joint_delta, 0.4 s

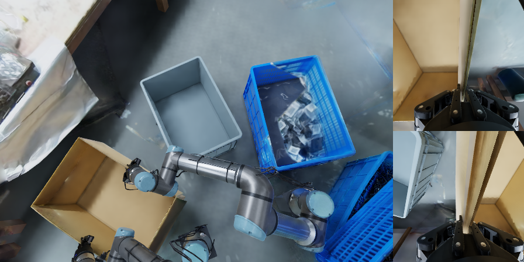R joints 142 -41 60 -146 -97 9, 497 487 535, 47 39 -79, -64 77 0, 11. L joints 145 -86 131 -172 -99 12, 240 797 537, 47 39 -79, -64 77 0, 13. Camera 206 150 1728, 27 -5 -96, -36 -93 -6

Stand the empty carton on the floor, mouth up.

R511609516374496508489 L522734537230487517487
